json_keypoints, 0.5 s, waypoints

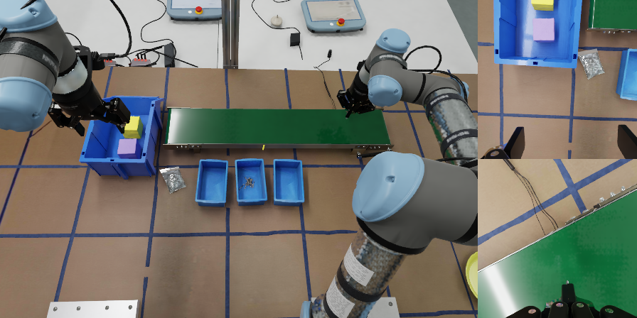R 697 -424 52, 0 0 -100, -46 -89 0, 2. L 461 277 306, 1 -1 -100, 6 -100 1, 88. Camera 77 -17 915, 46 -3 -89, -1 -100 2
{"right": {"points": [697.9, -424.0, 172.1, 702.4, -414.2, 52.1, 692.5, -433.6, 52.2]}, "left": {"points": [459.6, 278.2, 425.9, 464.6, 223.1, 306.6, 457.9, 330.5, 305.2]}}

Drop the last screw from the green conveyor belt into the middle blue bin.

{"right": {"points": [697.2, -422.6, 177.2, 701.8, -413.7, 57.2, 692.6, -431.6, 57.2]}}
